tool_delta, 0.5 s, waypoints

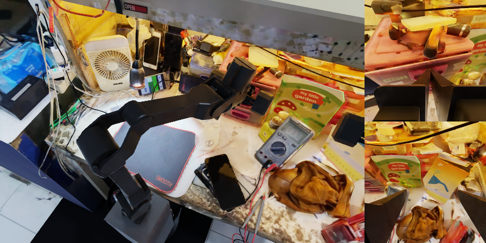R 417 440 274, 37 63 68, 88 -1 -47, 86. L 185 523 501, 52 49 70, 80 1 -60, 0. Camera 720, -2 81 58, 100 2 0

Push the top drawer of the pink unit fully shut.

R500500500500500500500 L504498507500500500500
